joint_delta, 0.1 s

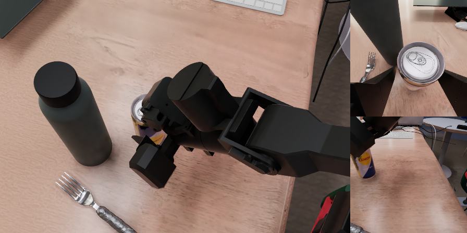R joints 7 71 33 -3 0 1, 341 42 107, 75 9 -66, 11 -99 0, 68. Camera 153 224 701, 25 -33 -91, -80 -61 0

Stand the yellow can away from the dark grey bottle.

R500501498503500500490
